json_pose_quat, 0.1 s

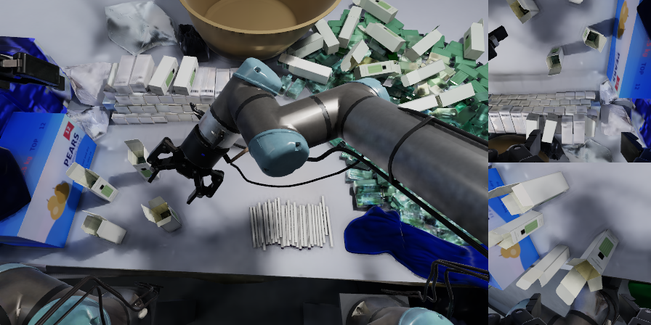R 267 170 191, -41 60 -69, -32 -80 -51, 88. L 374 352 402, 44 -1 -90, 2 100 0, 88. Camera 70 -6 756, 43 3 -90, 3 -100 -2
{"right": {"position": [0.267, 0.170, 0.191], "rotation": [0.304, -0.914, 0.091, 0.254], "gripper": 0.088}, "left": {"position": [0.374, 0.352, 0.402], "rotation": [0.227, 0.011, 0.974, -0.003], "gripper": 0.088}}

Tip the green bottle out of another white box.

{"right": {"position": [0.267, 0.170, 0.196], "rotation": [0.362, -0.904, -0.157, 0.163]}}
